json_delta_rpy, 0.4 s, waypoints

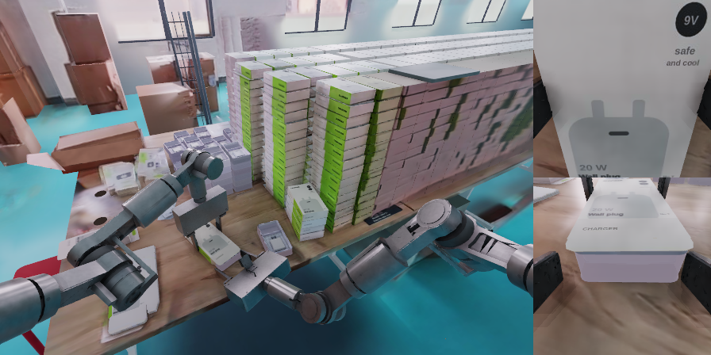R 546 113 20, 64 66 -38, 71 -70 -1, 89. L 642 205 21, 0 -1 -100, 72 -70 1, 86. Base. Camera 52 -1 680, 82 1 -57, 1 -100 0

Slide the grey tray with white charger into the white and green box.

{"right": {"position": {"x": -9.0, "y": -11.8, "z": 0.1}, "rotation": {"roll": -0.1, "pitch": -0.5, "yaw": 0.1}, "grip": 0.79}, "left": {"position": {"x": 0.0, "y": 0.1, "z": 0.0}, "rotation": {"roll": 0.1, "pitch": 0.1, "yaw": 0.0}, "grip": 0.88}}
